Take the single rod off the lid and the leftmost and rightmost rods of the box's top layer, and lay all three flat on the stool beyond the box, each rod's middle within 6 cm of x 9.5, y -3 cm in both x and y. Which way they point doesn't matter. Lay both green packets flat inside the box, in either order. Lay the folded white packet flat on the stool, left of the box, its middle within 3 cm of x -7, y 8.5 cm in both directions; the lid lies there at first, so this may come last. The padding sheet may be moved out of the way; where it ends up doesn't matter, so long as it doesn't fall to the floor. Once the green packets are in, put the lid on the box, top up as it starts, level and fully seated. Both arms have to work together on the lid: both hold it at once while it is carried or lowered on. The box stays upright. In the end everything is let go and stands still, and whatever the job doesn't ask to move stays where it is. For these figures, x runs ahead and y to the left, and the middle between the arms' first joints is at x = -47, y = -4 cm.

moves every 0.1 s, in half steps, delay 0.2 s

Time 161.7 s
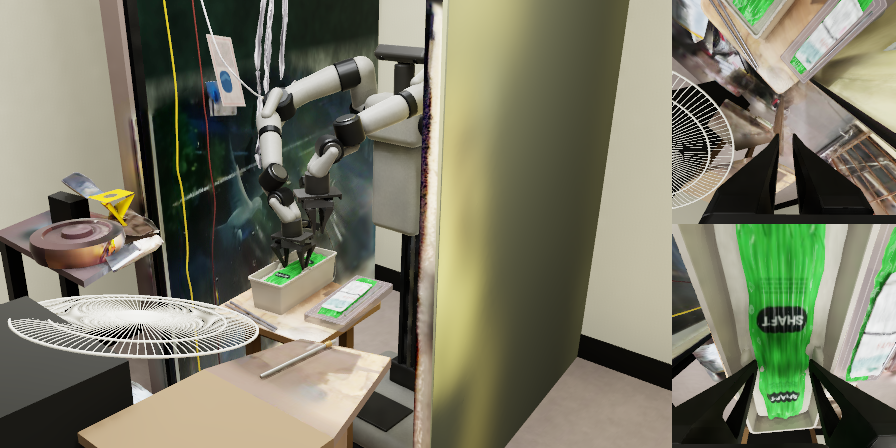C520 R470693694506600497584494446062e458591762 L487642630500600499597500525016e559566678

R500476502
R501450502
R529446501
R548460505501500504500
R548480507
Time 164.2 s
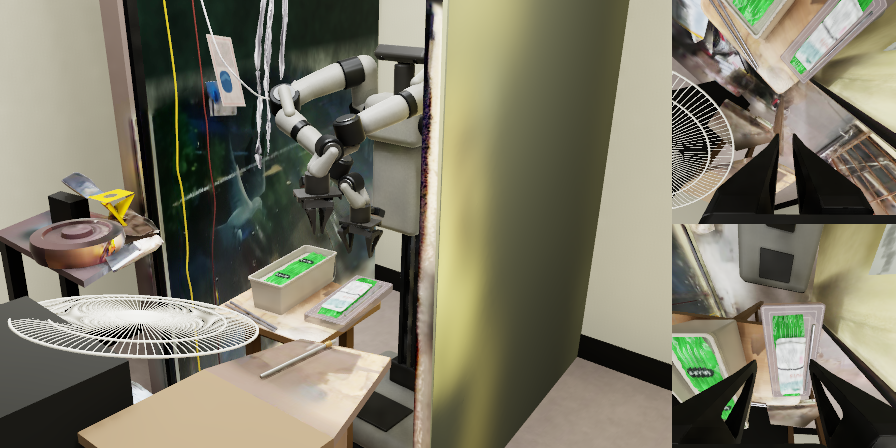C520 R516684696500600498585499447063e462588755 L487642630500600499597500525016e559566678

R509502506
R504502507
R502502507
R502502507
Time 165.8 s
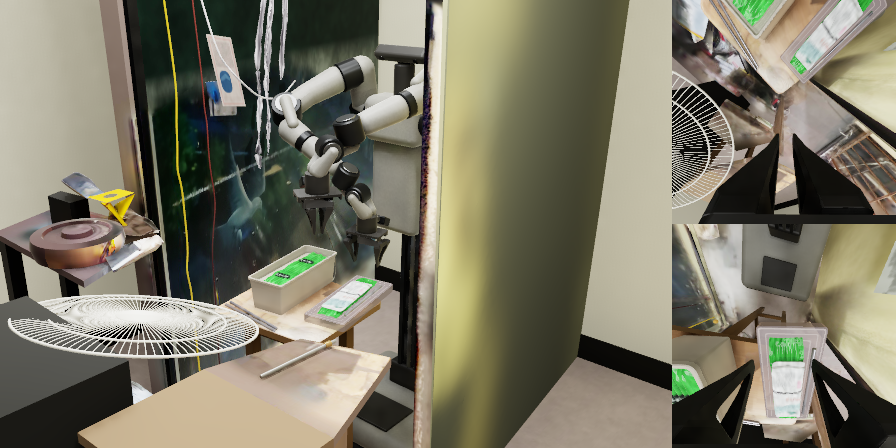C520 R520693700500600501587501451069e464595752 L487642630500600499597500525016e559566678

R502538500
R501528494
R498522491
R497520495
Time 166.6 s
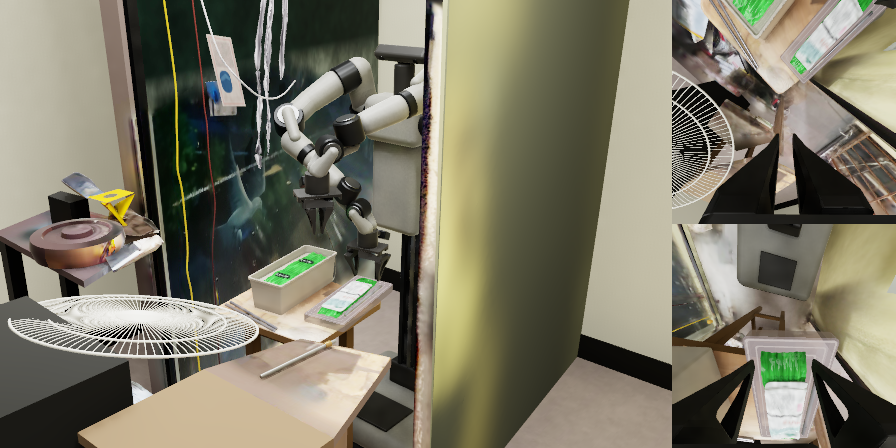C520 R520703700500600501587500451069e465601749 L487642630500600499597500525016e559566678

R497512495
R498506493
R498504493
R496502493
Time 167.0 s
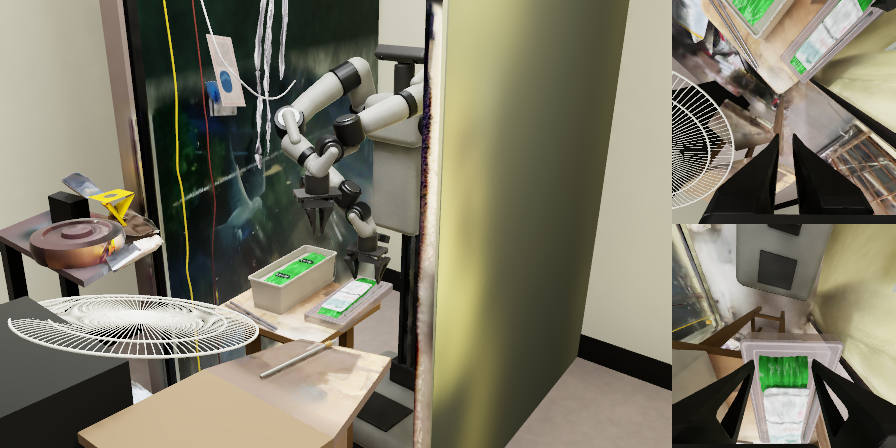C520 R521705700500600501587500451069e466603749 L487642630500600499597500525016e559566678

R496502493
R495502495
R495502495
R497500497
R497500497
hold
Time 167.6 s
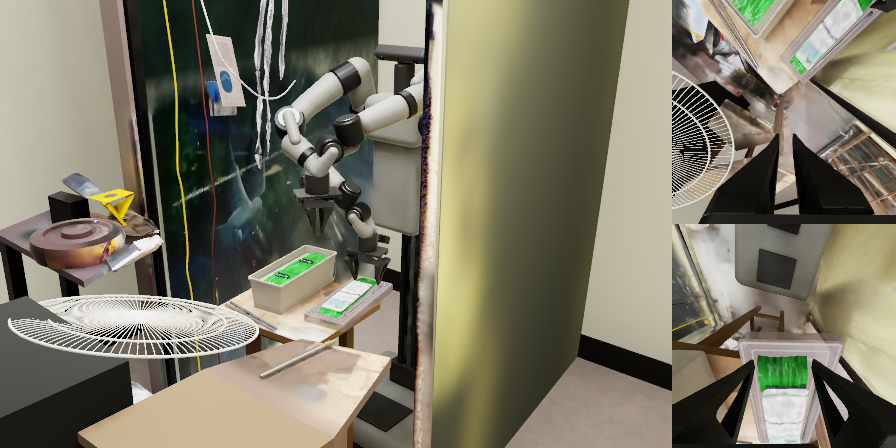C520 R520706700501600501587500451069e466603749 L487642630500600500597500525016e559566678

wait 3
R498500500500500500460
R500500500500500500460
R500500500500500500460
R498500500500500502460
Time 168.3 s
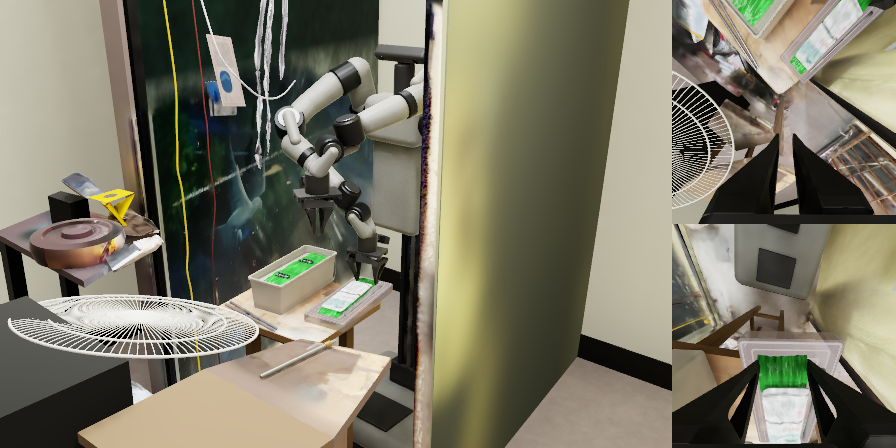C520 R520706699501600500587499451053e466603749 L487642630500600500597500525016e559566678

R498500500500500502460
R500500500500500500460
hold
hold
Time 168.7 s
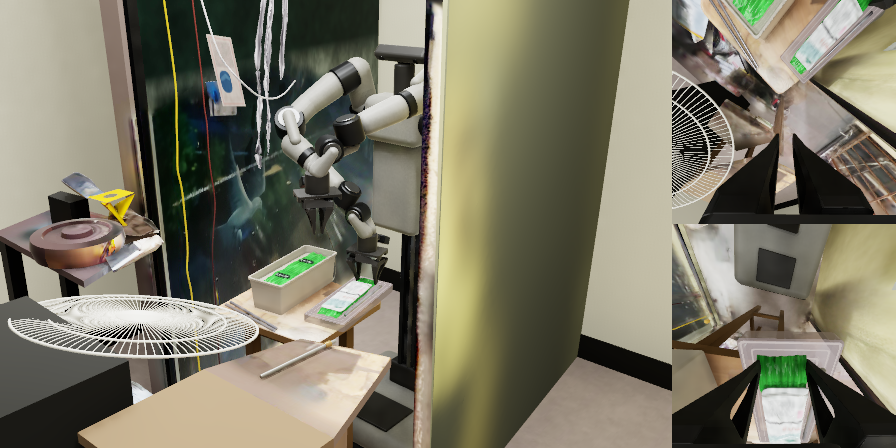C520 R520706699501600500587499451053e466602749 L487642630500600500597500525016e559566678

R498488500495500505490
R498476500490500508490
R502448499491498504490
R502426492
R495418486
R496420491
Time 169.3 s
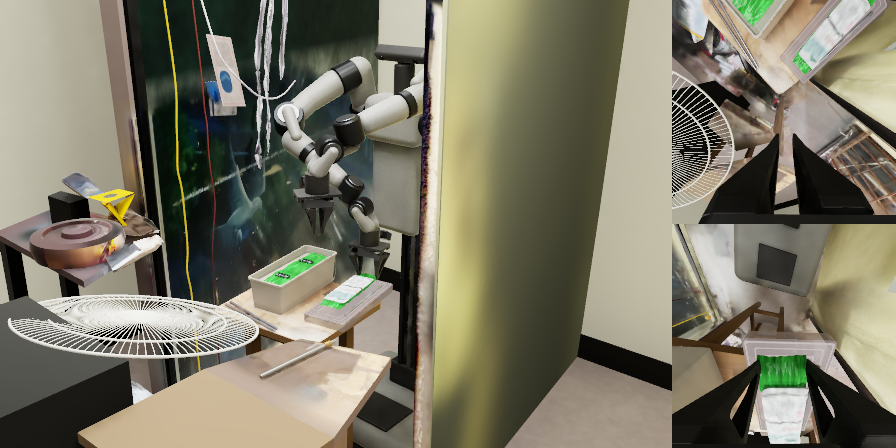C520 R521699700498600496587499452053e465598751 L487642630500600500597500525016e559566678

R492422500
R488422505500500498490
R460450513
R437476522500502502490e478476556
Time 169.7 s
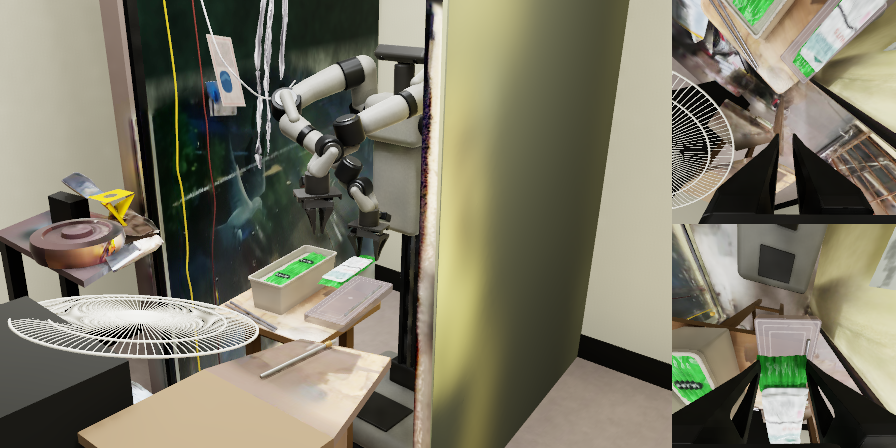C520 R520684700499600496587499451053e462589755 L487642630500600500597500525016e559566678

R443494523e480488549
R451496523500504498490
R449496525
R456494522
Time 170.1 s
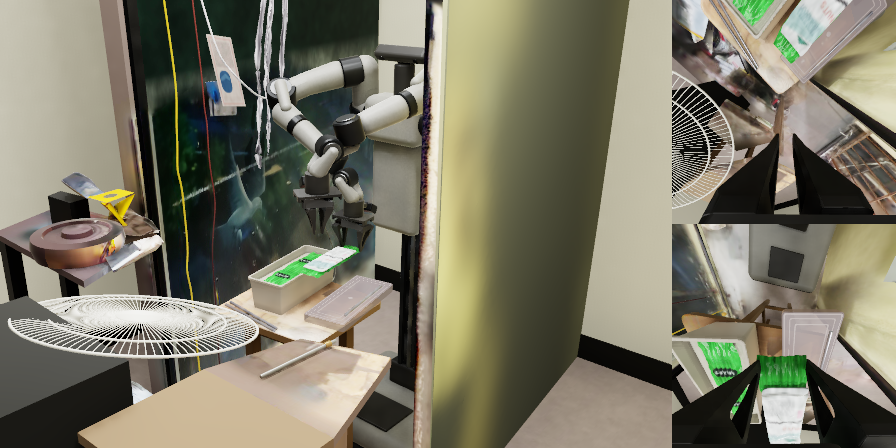C520 R508683705497600497586501449054e459584764 L487642630500600500597500525016e559566678

R441496523498504501490
R441494521
R450494521
R448496518498502500490
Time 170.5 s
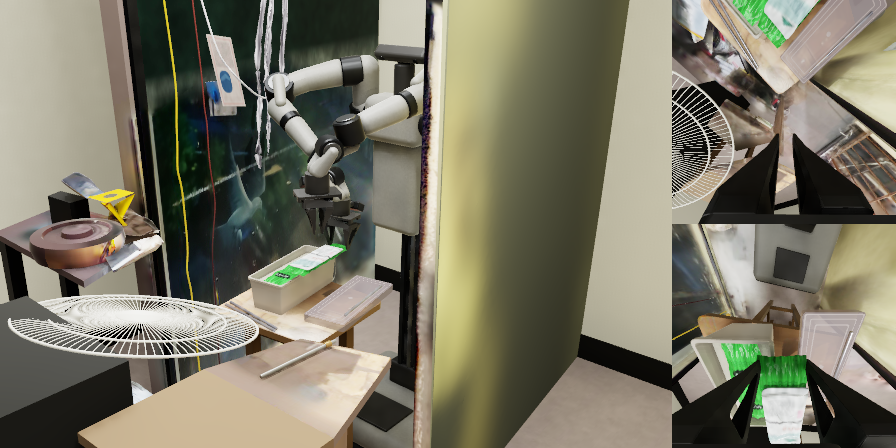C520 R498683711498600497586501449054e458581772 L487642630500600500597500525016e559566678

R451496517
R446496518498504500490
R460496511
R479506501e495508513
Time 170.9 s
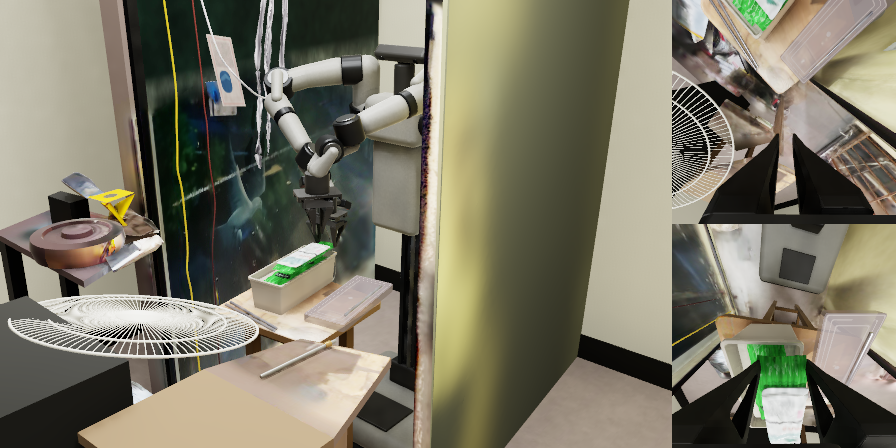C520 R489684716499600497585500448054e457579778 L487642630500600500597500525016e559566678

R490514498e493518502
R495516497
R494514499
R495508497
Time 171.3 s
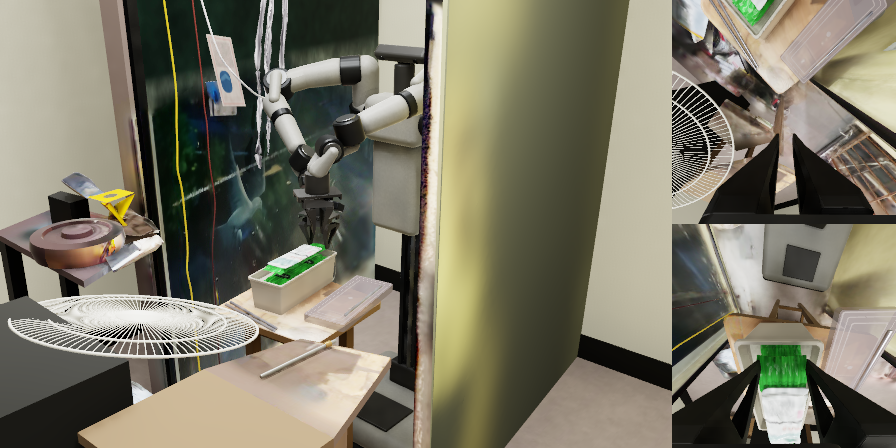C520 R486687718498600497585500447054e456581780 L487642630500600500597500525016e559566678

R499510496500500498490
R503510495
R501510494
R506506493
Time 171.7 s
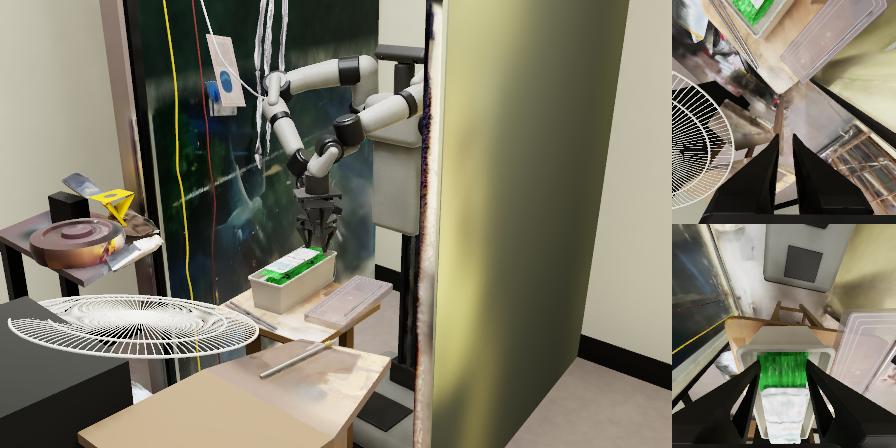C520 R484690718498600498584501446054e456582780 L487642630500600500597500525016e559566678

R504502493
R502498490
R502496490
R502496490
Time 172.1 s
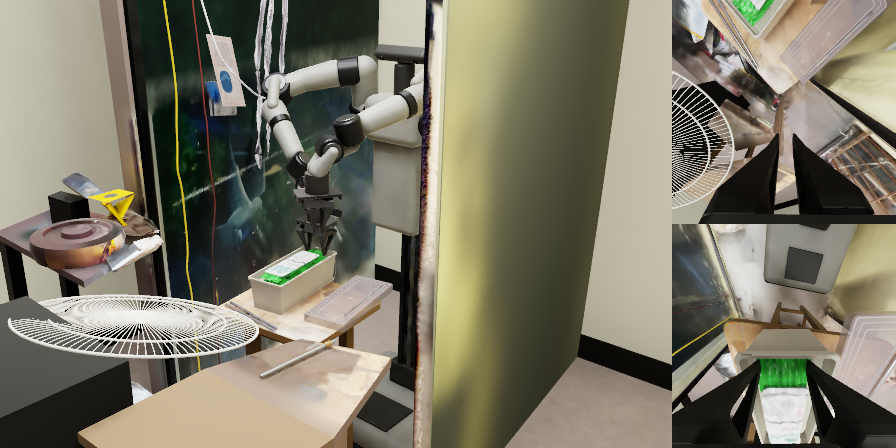C520 R484691719498600499585501447054e456584779 L487642630500600500597500525016e559566678

R502494490
R502494490
R502496492
R502496492
R499496494
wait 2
